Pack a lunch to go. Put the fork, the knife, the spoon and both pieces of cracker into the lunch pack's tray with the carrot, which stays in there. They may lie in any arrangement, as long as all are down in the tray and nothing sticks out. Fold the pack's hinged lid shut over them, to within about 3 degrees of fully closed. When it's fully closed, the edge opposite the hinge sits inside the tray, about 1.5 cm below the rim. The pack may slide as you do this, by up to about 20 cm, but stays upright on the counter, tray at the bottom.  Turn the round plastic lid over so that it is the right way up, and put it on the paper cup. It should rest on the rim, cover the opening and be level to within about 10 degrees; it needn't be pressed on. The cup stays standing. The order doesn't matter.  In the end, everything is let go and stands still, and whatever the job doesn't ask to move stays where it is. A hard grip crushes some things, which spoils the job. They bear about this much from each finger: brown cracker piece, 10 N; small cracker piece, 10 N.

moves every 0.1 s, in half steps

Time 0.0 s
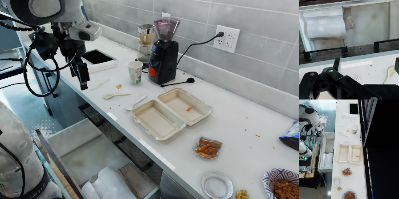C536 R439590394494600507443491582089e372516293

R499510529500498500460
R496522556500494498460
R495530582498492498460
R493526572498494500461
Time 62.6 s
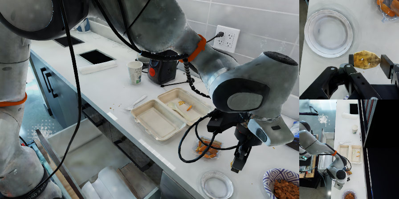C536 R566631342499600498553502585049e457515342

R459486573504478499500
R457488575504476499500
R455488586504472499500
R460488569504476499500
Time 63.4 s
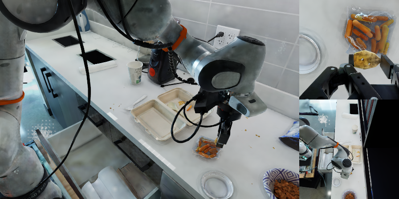C536 R560629365499600498536502593049e453513346

R462488570504476497500
R463488572504474499500
R461488583504472499500
R465488564504476499500
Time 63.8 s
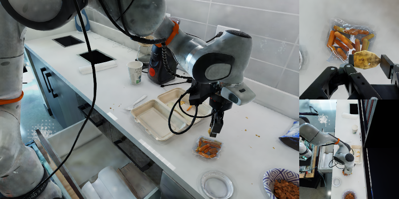C536 R556629377500600498526502597049e452513348

R466488567502476500500
R467486571502474500500
R465484582502472500500
R470484567502476500500
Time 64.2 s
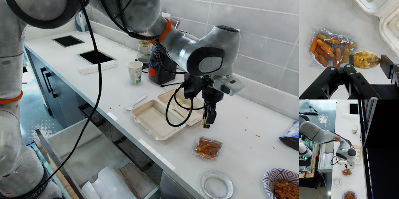C536 R553628388500600498516502599049e450513351

R470484569502476500500
R473484572502474500500
R471484583504472499500
R476486568502476500500
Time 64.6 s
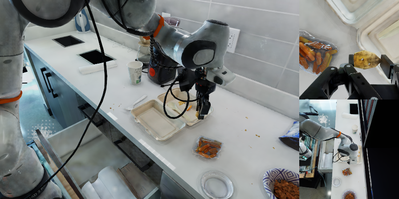C536 R549627399500600499506501600049e449513353

R477488572502476500500
R480490575502474500500
R477492586502472502500
R484496568502476502500
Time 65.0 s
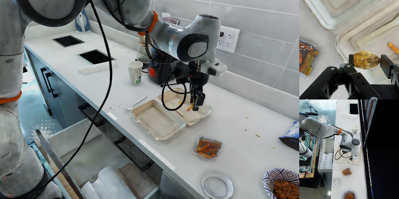C536 R545625410501600499496501600049e449513356

R483498574502476502500
R484498578500474500500
R482496589500472500500
R485498572500476500500
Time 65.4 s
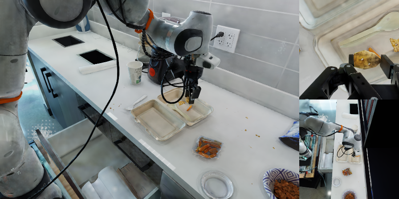C536 R542625421501600499486501599049e449515359

R486500576502476502500
R487502580502474502500
R484502588502472502500
R485526584502474500500
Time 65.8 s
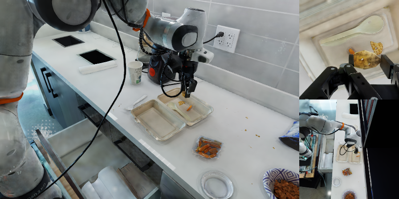C536 R540625432501600499476501597049e450518363

R487546572502478500500
R493552550500482502500
R502554530502486500500
R510550521504490499500
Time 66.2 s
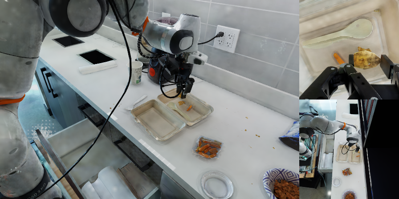C536 R537632438499600497470503595049e452522367

R511544514506492497500
R509536515506494497500
R507528513506494497500
R506522511506494497500
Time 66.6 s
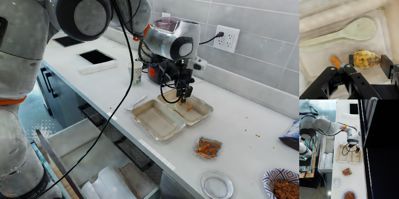C536 R538638439499600497470503595049e454524369

R506520511506494497500
R506520511506494497500
R504522511506494497500
R504520511506494497500
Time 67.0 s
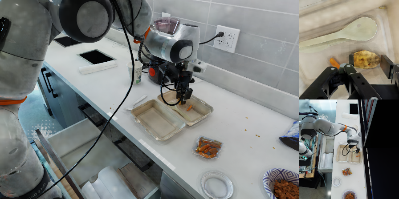C536 R538641439499600497469503595049e455525369

R504514509506494497500
R504508509506494497500
R504504509506494497500
R504502509506494497500
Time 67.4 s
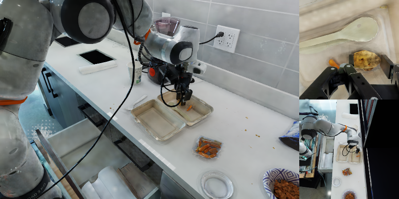C536 R538642439500600497469502595049e455526370

R504502509506494497500
R501502508506496499500
R497502505
R496502501
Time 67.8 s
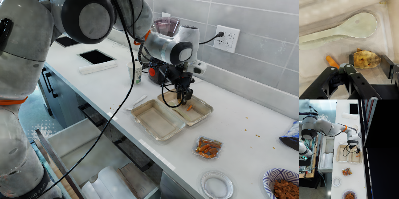C536 R539642440501600499467501594049e455526370

R496500499
R495500497
R495498497
R494498499
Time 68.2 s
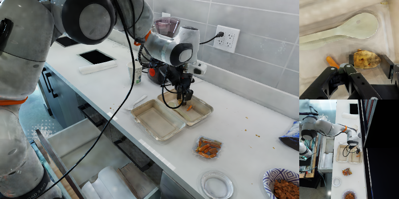C536 R539643440501600500467501594049e456526369

R494496501
R494496501
R496496501
R498496498
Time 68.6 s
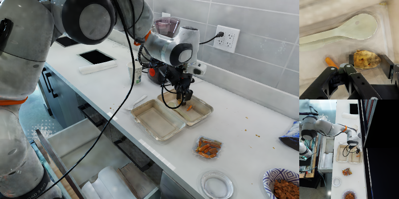C536 R538643440500600500467500594049e456526369

R498496498
R498496498
R500496498
hold
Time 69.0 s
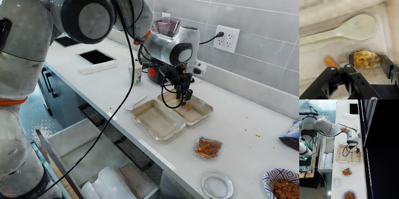C536 R538642440500600500467500595049e456526369

hold
hold
hold
R500500498498500500508
R500500498498500500508
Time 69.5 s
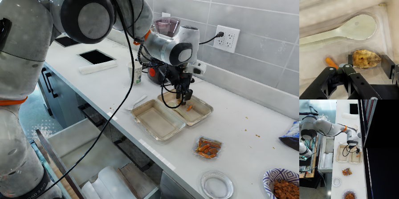C536 R538642440500600500467500595055e455526369

R500500498498500500505
hold
R500460498
R500420498
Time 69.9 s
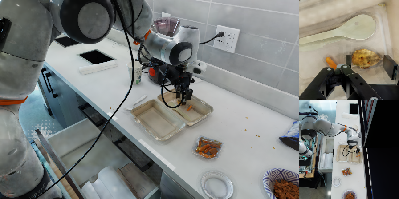C536 R538640440500600500467500594057e455525368

R469398500498490500500
R440392503498480500500
R412426506498472500478
R393464504498468500478
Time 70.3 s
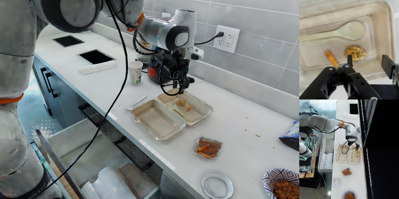C536 R531626442500600501459499591048e449518365

R388492499498466500483
R391504496498466498493
R398506497499466496500
R402504496499466494500
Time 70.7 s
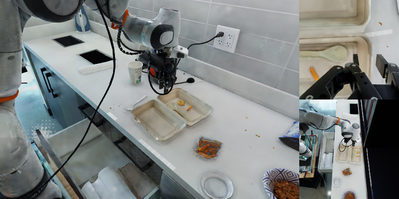C536 R515627443498600500444499583036e441512362

R404502498501464494500
R406500497501464494500
R412498498501466494500
R436496498501474494500
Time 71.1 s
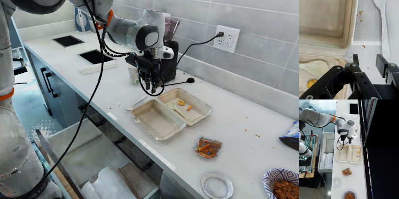C536 R500628443498600500431498573036e435508359

R449496499501478494500
R459496500501482494500
R464496503501482494500
R468496504501484494500
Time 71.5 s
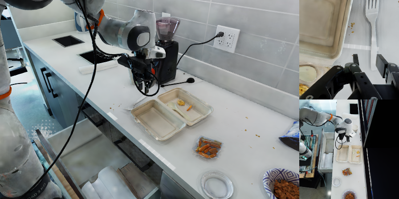C536 R492628442497600500425498566036e432506357

R475496507501486494500
R481496506501488494500
R485496507503490493500
R487496507503490493500
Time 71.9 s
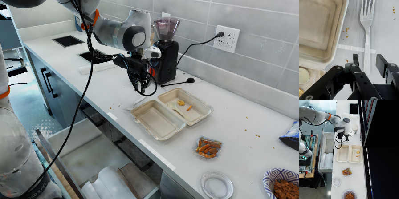C536 R488628442498600499422498562036e430505356

R487496508501490494500
R487494508501492494500
R492494510501494494500
R500494508501496494500
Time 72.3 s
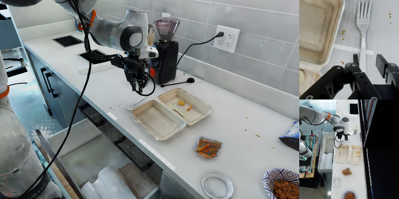C536 R485628443498600499420499560036e429505356

R503494507503496493500
R507496507503496493500
R507496507501498494500
R508494509501498494500
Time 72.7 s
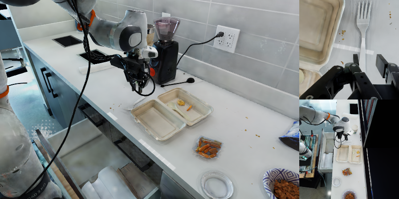C536 R485628443499600500419499559036e428505355

R505494507
R503496507
R503498504
hold
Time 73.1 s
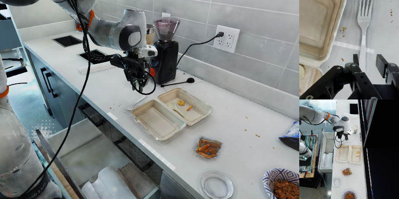C536 R486627443501600500419500558036e428504355

hold
hold
R490526492
R483546485500498500500
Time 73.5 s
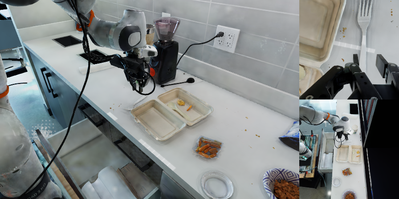C536 R485628443501600500419501559036e428504355

R480556481
R485560485
R493556493
R498550500
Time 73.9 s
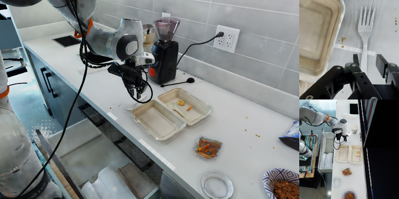C536 R483635440501600500419501558036e429505356

R501544504
R501538504
R503530504
R503526504
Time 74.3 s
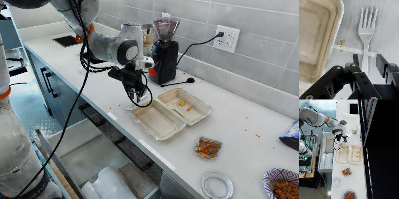C536 R483639440501600500419501558036e430506358

R503526504
R503528504
R503530504
R503526504
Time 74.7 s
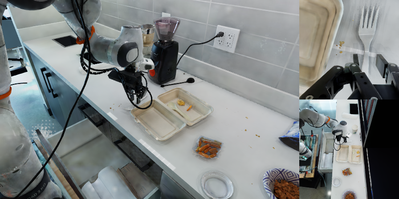C536 R483642440501600500418501558036e431507359

R505520503
R505514503
R505510503
R505510503
R505510503
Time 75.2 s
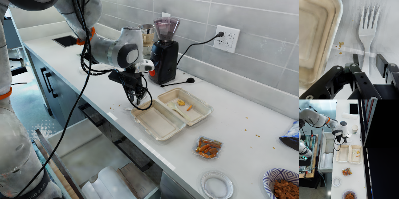C536 R483643440501600500418501558036e432507359

R505510503500500500464
R505506503500500500464
R505504503500500500468
R505500503500500500479
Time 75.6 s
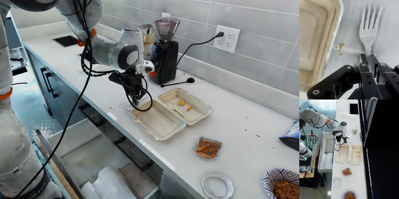C536 R483644440501600500419501558010e432507360

R503498504500500500489
R503498504500500500491
R500498502500500500491
R500500500500500502491
